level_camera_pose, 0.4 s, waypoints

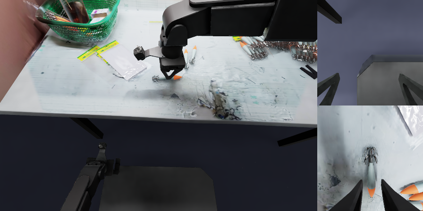R 41 367 328, -2 100 1, -11 -1 99, 30. L -231 746 88, 1 94 35, 100 0 -3, 99. Base. Camera 400, 2 88 48, 100 -2 0
R510592332498600501489499599030 L442687272501594535600500497099 B500500500

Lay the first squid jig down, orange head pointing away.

R511595331499600500489500599030
